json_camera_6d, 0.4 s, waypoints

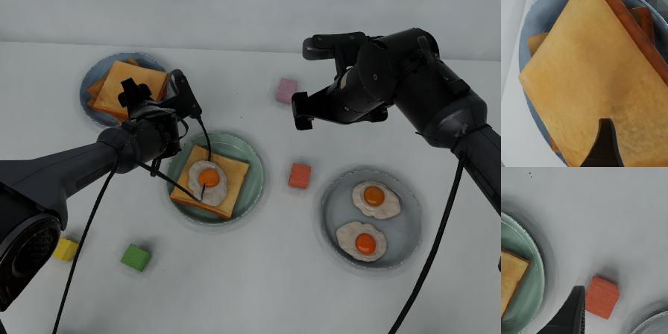R 122 -80 609, -13 14 98, 98 -12 15, 86. L -207 -106 737, -36 -26 89, 37 84 40, 55. Camera 697, 0 -36 -93
{"right": {"position": [0.122, -0.080, 0.609], "rotation": [-0.138, -0.983, 0.119, 0.982, -0.120, 0.146], "gripper": 0.086}, "left": {"position": [-0.207, -0.106, 0.737], "rotation": [0.857, -0.472, 0.207, 0.368, 0.841, 0.396], "gripper": 0.055}}

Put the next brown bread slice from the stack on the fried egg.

{"right": {"position": [0.122, -0.080, 0.608], "rotation": [-0.138, -0.983, 0.119, 0.982, -0.120, 0.146], "gripper": 0.086}, "left": {"position": [-0.205, -0.117, 0.710], "rotation": [0.858, -0.472, 0.204, 0.268, 0.748, 0.608], "gripper": 0.035}}
